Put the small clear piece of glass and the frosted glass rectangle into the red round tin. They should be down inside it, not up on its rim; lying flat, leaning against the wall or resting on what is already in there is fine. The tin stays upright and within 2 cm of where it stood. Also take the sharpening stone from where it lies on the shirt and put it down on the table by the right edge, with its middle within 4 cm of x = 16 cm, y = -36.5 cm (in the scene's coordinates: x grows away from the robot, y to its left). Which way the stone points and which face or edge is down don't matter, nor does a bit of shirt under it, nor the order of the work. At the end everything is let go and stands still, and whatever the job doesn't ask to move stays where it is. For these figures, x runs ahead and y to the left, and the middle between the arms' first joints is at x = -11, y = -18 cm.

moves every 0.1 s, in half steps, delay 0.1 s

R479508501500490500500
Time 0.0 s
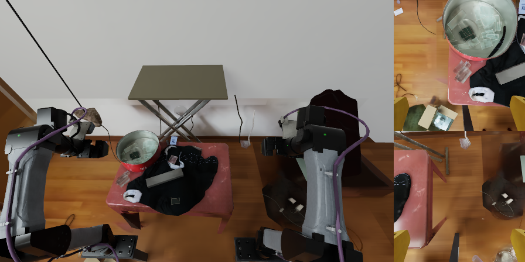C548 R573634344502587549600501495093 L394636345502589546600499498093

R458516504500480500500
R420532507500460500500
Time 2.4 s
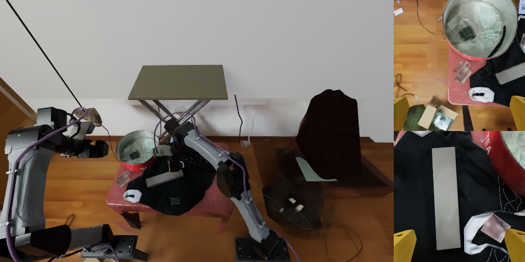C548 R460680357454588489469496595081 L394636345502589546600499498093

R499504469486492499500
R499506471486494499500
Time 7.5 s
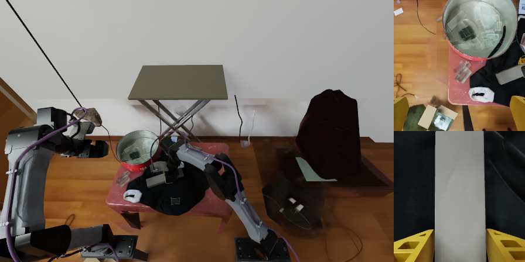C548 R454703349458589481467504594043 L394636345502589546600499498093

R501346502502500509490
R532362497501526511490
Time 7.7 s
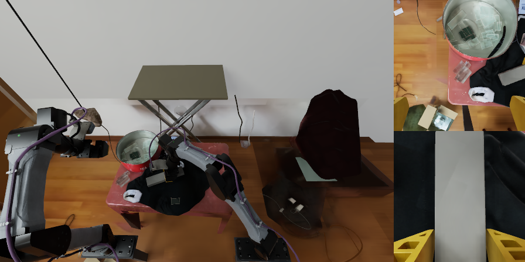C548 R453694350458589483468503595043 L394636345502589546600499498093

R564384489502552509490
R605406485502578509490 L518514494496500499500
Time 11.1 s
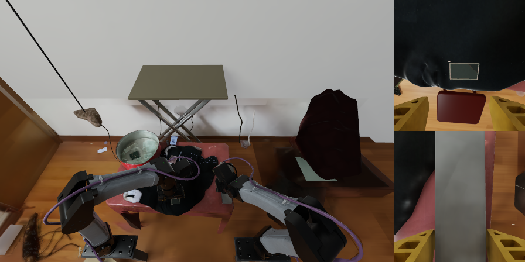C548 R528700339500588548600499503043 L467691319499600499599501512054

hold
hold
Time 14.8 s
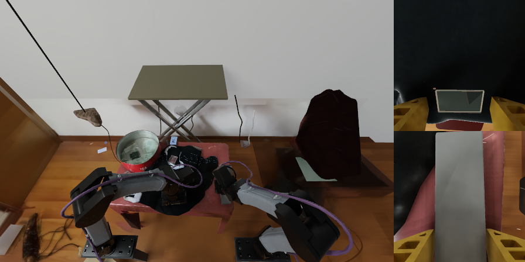C548 R527706340498586551600501503047 L469706319499600498600501510052

R507510489495500497514 L496512501502504500492
R504502493 L496514499500502500492
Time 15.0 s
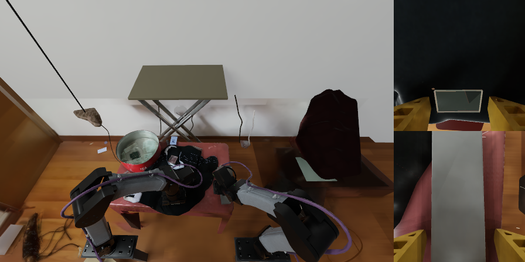C548 R528707339499587550600500503061 L469706319499600499600501509048

R501498496 L494514499500502500492
R503498497 L492514498500502502492
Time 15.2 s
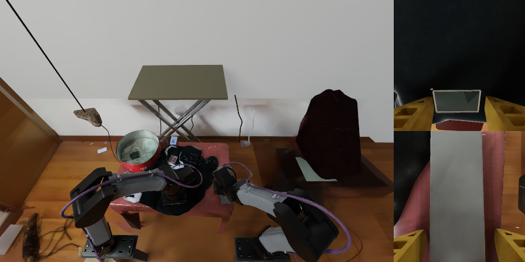C548 R528707339499587550600500503061 L469706319500600499600500509042

R503498497 L492514498500502502492
R503498497 L490514498500502502492
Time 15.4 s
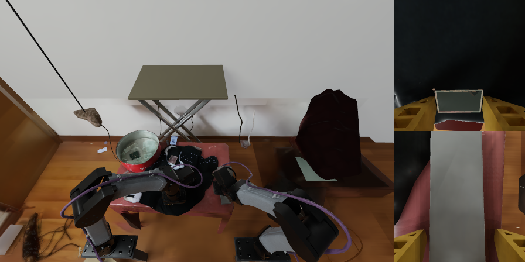C548 R528707339499587549600500503061 L469706319500600499600500509040

R501498496 L490514498499502504495
L490514498499500504495
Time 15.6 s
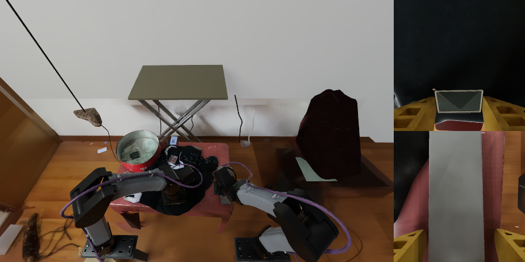C548 R528707339499587549600499503061 L469706319500600499600500509039

L490514498499500504506
L490514498
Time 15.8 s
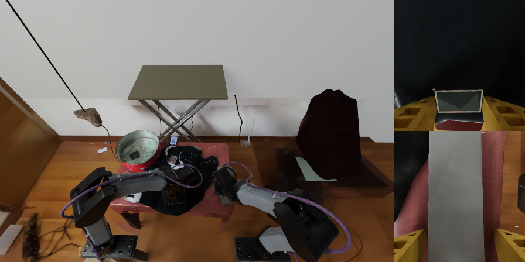C548 R528707339499587549600499503061 L469706319500600499600500509039

R501472496 L490492498
R499448494 L492472498
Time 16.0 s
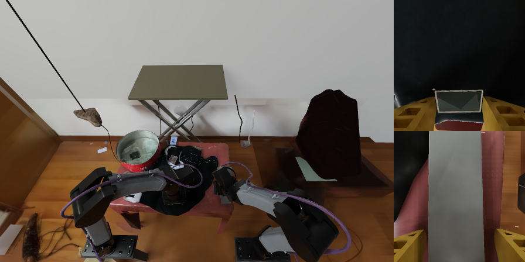C548 R529707338500588548600499503061 L469706319500600499600500509039

R500414492 L489442501
R499394494 L486412505
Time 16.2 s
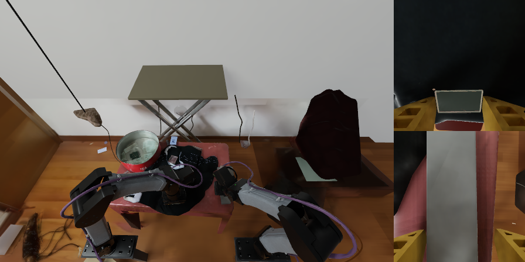C548 R529702338500588548600499503061 L469705319500600499600501509039

R523388489 L464392528502514500500
R549396483 L443384548504526499500
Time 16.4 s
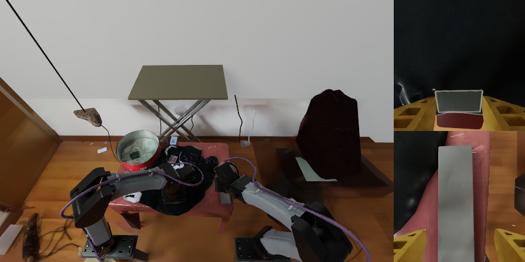C548 R530689338498586551600501502061 L469698321500600499600500506039

R577406482495500497500 L412384573504538499500
R587414482492496498500 L394390587503548503500
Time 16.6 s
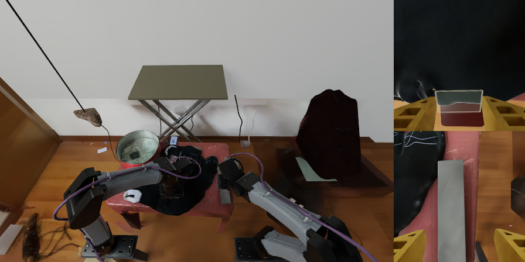C548 R535683338501585552600500499061 L465692326501600500600499502039

R566436481490492498500 L385400591505558503500
R539456483492486500500 L383406591505564503500
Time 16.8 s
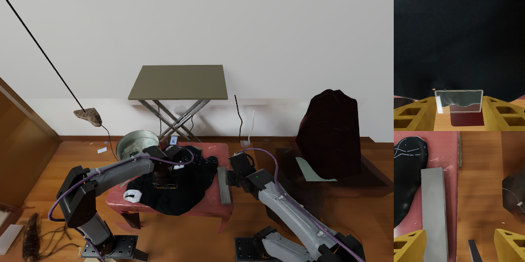C548 R545676337504586551600498496061 L454685338501600500599499490039

R510480486493484502500 L379426592505570503500
R494490492495486505500 L380440596506572501500
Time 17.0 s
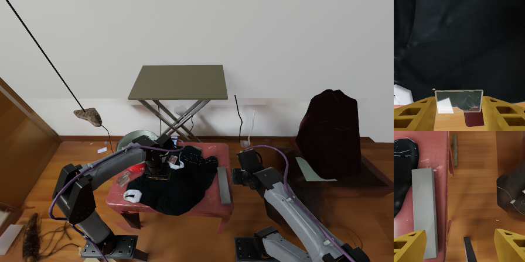C548 R546675336503588548600497499061 L445680347502600503597498477039

R488490499499490506500 L379464598505576503500
R484486504502492507500 L383484599503576503500
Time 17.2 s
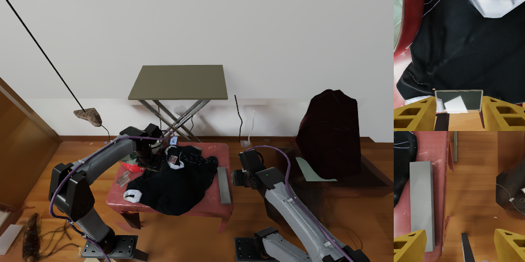C548 R547676335503588547600496500061 L435678356503600505593499463039

R485486509504494507500 L386496602501578502500
R485486511506494508500 L390494603502578500500
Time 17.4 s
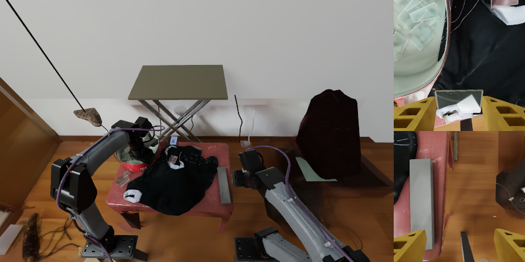C548 R546675335503589546600496501061 L428679363502600504588500453039

R487486509504496507500 L395494602503578497500
R492488508505498505500 L397498598501578494500
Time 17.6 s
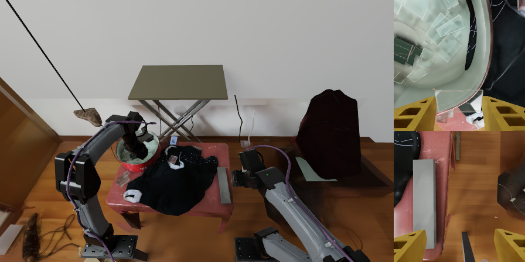C548 R545675335500588547600498503061 L416680375503600506577501436039

R494490509505500503500 L421530571499566496500
R499496506 L443560548497552495500
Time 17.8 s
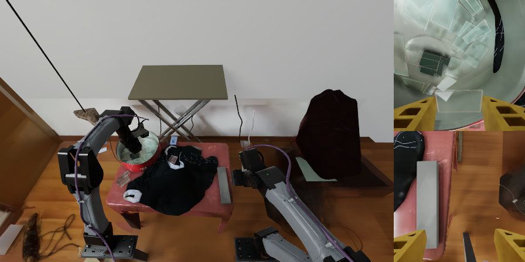C548 R545674335499588547600499503061 L408683382504600505568501426039

R499498506 L476584515497534495500
R499498506 L495592513501522494500
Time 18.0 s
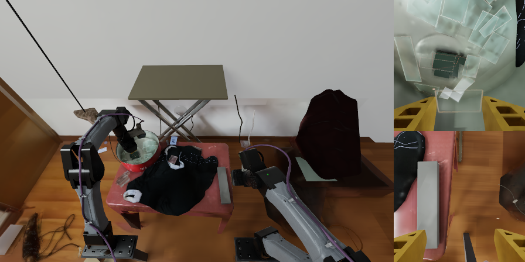C548 R545674335499588547600499503061 L406690382504600501562498421039

R499498506 L504586509503512495500
L506572516507508496500
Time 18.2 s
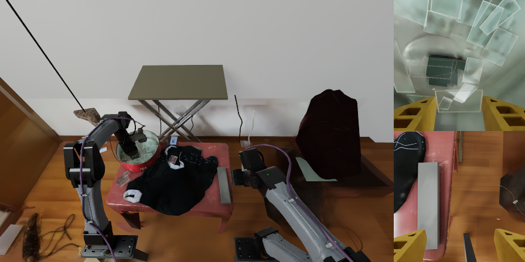C548 R545674336499588548600499503061 L406696381505600499560497420039

L505552520510506494500
L504540517510504494500
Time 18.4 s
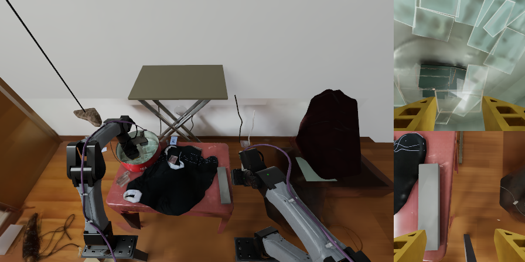C548 R545674336499587548600499503061 L406701381505600500559498419039

L504524517507502496500
L505514512505502495500
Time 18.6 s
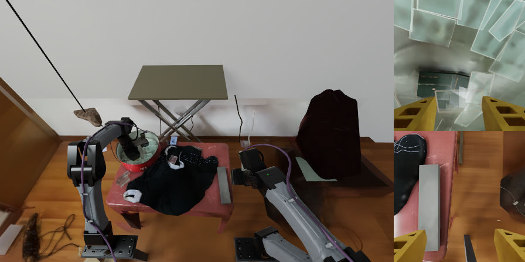C548 R545673336499587549600500503061 L406703382505600502559499419039

L504506509503502495500
L503504505
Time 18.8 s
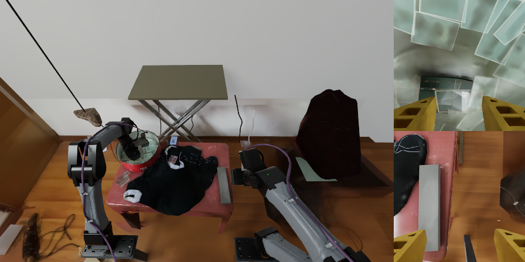C548 R545673336499587549600500503061 L406704383505600503558500419039

L504504501
L504504501
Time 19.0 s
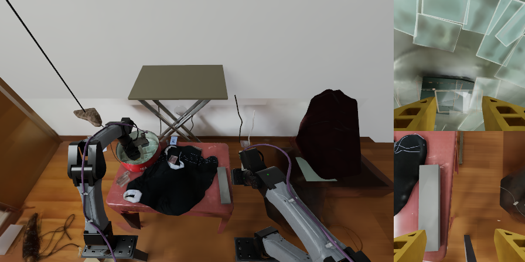C548 R545673336499587549600500503061 L407704383505600504558500419039

L502504500
hold
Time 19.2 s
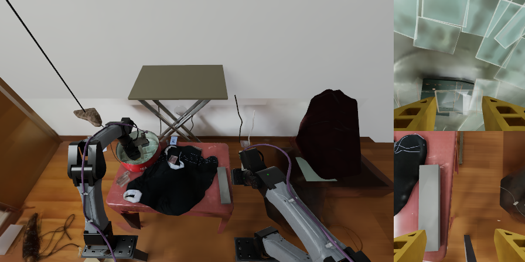C548 R545673336499587549600500503061 L407704383506600504558499418039

hold
hold
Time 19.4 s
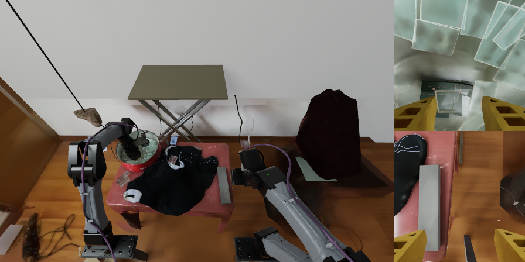C548 R545673336499587549600500503061 L407704383507600504557499418039

hold
hold
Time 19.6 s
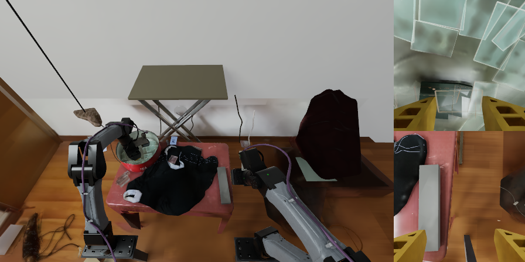C548 R545673336499587549600500503061 L407704383507600504557499418039

hold
hold
hold
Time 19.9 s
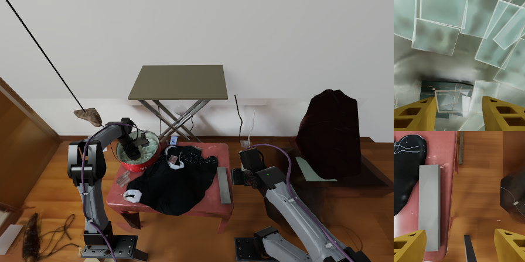C548 R545673336499587549600500503061 L407704383507600504558499418039

L500500498500500502516
L500500498500500502516
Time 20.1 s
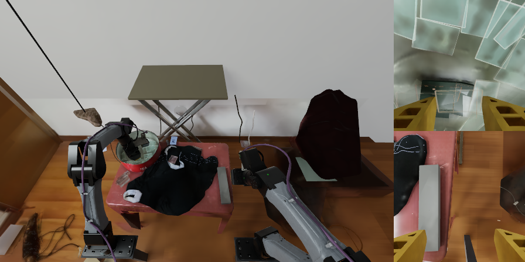C548 R545673336499587549600500503061 L407704383507600503558499418050

L500500500500500502509
hold
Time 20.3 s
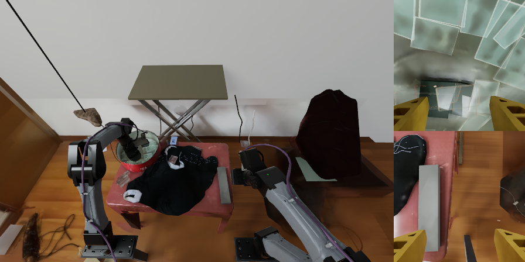C548 R545673336499587549600499503061 L407704383507600503558498418054

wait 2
L500474500
L500452500
L500406500
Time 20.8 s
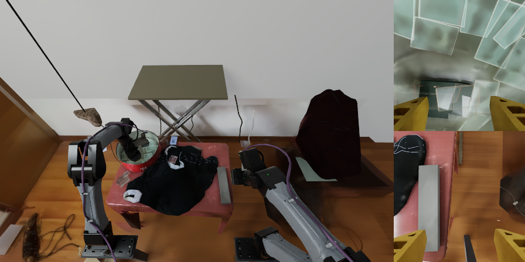C548 R545673336499587549600499503061 L407703383507600503558498418054

L500366502
L518348494501508502500
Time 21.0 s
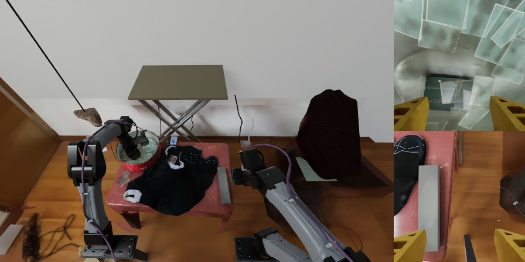C548 R545673336499587549600499503061 L407697386507600505558500418054

L536350478497516503500
L583394457494544507500
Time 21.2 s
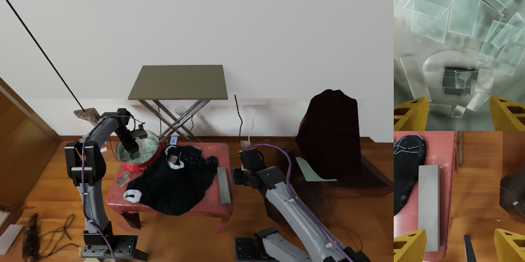C548 R545673336499587549600499503061 L408686388507599508557502418054

L626432449496572509500
L654470443499592514500
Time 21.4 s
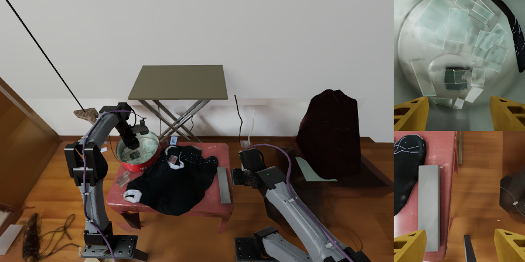C548 R545673336499587549600499503061 L417681386508600506544502410054

L658476451505600514500
L646494460507598512500
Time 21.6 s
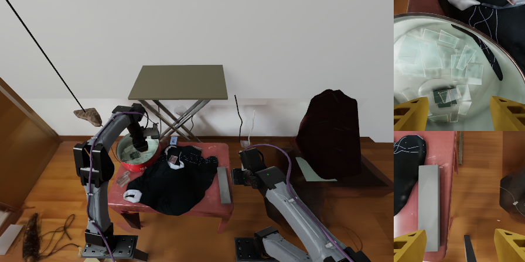C548 R545673336499587549600499503061 L436681381507600504512503401054

L631514469505594512500
L608538481501580515500
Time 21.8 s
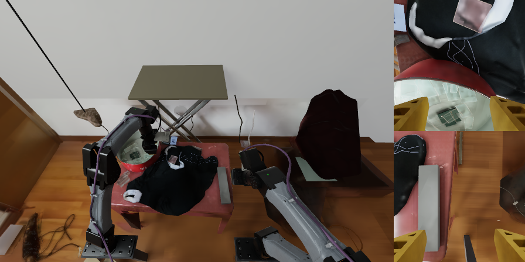C548 R545673336499587549600499503061 L445682378507600503493503400054

L590560493496568516500
L560552500497548514500
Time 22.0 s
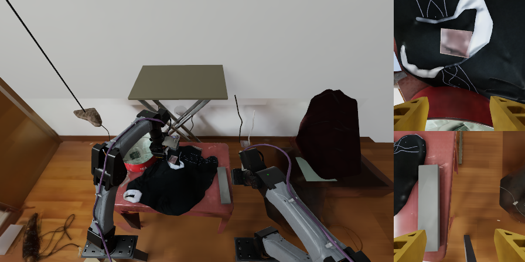C548 R545674336499587549600499503061 L454688377505600499474501403054

L537532501499534512500
L514500503504520507500
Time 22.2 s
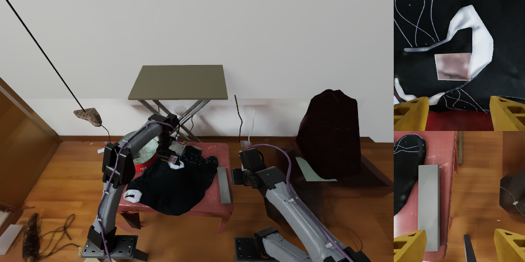C548 R545674336499587549600499503061 L459694376502600496464497407054

L502482507507512506500
L497480505505506503500
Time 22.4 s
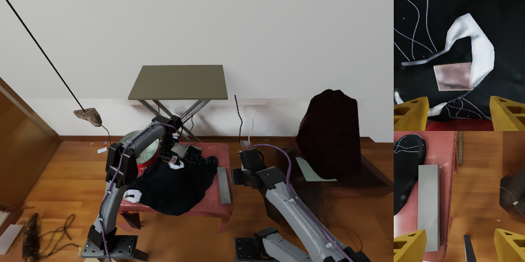C548 R545674336499587549600499503061 L460695376501600496461497408054

L497480505505504503500
L497480503505504503500
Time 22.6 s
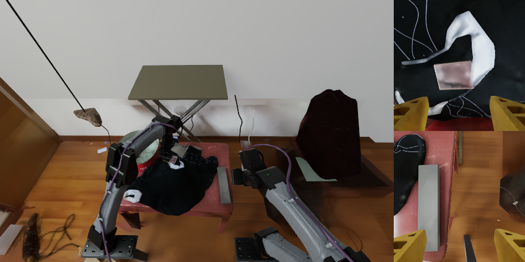C548 R545674336499587549600499503061 L460695376501600497461497408054

L497480503505504503500
L497482503
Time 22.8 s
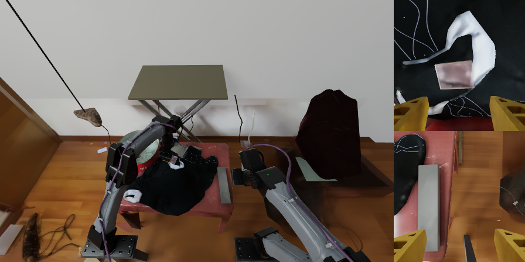C548 R545674336499587549600499503061 L460694377501600498460498408054

L496484501
L497488497
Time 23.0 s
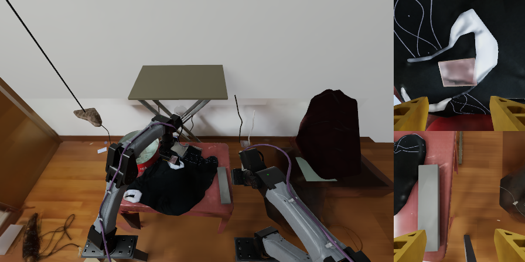C548 R545674336499587549600499503061 L460693378501600499460500408054

L496494493
L498494493
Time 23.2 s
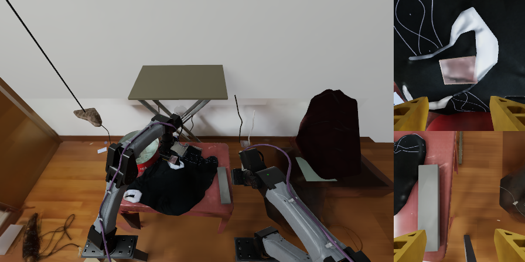C548 R545674336499587549600499503061 L459693377500600499460499408054

L499496496
L500496498
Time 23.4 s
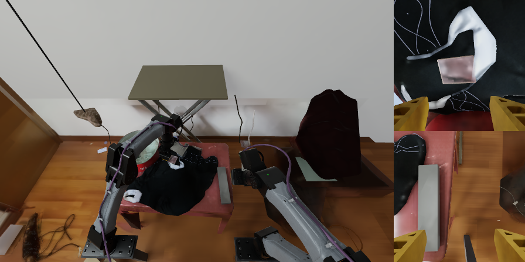C548 R545674336499587549600499503061 L459693377499600499460498408054

L500496498
L500496500
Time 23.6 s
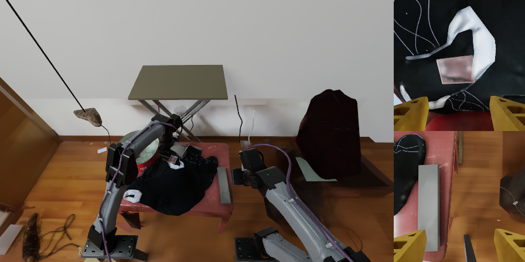C548 R545674336499587549600499503061 L459693377499600498460498408054

L500496500
L500496500
L500496500
hold
L500496500
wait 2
L504512499488490483500
L509526498476482465500
L513542497469480457500
